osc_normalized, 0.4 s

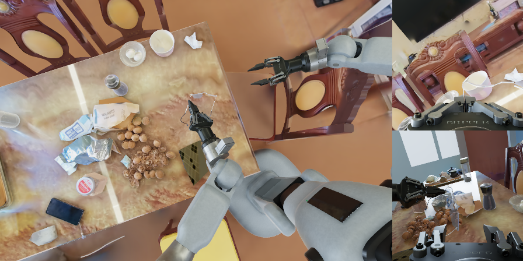R 507 -142 280, 47 84 -27, 82 -53 -22, 54. L 585 90 261, 92 -25 -29, -37 -77 -52, 2. Camera 427 191 1102, 7 -6 -100, -65 -76 0

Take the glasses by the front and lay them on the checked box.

[0.046, 0.120, -0.029, 0.038, -0.003, 0.070, -0.05, -0.008, 0.002, 0.067, 0.039, -0.086, -0.064, 1.00]
